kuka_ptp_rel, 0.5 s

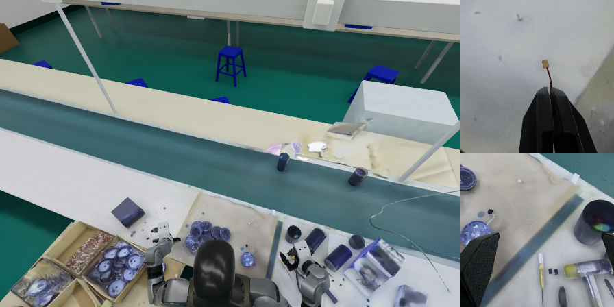R joints 26 -40 -71 -46 32 71 70, 164 -273 176, 73 33 -60, 39 -92 -4, 82. L joints -12 34 26 -19 -66 80 36, 277 281 34, 60 17 -78, 27 -96 0, 1. Camera -103 -54 1101, 65 2 -76, 1 -100 -3

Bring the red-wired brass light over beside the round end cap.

L: PTP_REL {A1 0.44, A2 2.86, A3 -0.01, A4 -0.75, A5 -1.33, A6 1.18, A7 -3.21}
L: GRIP(0.0)
